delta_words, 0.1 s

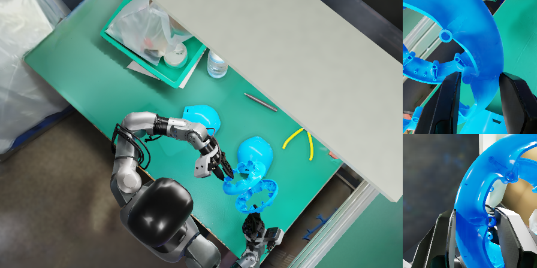R 150 937 -94, -14 -67 73, 43 62 65, 28. L 79 973 7, 54 40 -74, -72 67 -17, 28. Camera 1171, 0 99 14, 100 0 0

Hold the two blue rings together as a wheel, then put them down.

R left 5 up 3 away 6 tipaway 0 close 28 L right 5 down 3 near 5 tipaway 0 close 28
